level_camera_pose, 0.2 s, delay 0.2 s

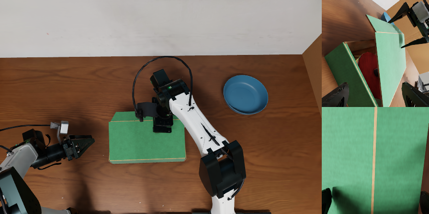R -7 768 286, -27 96 -2, -5 1 100, 89. L -256 765 208, 86 23 45, 44 -78 -45, 54. Camera 896, 1 91 41, 100 -1 0
R498692322473596498495501600089 L436691302586523545544422455054

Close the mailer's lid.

R498692322473596498495501600090 L446693306587522543539415465050
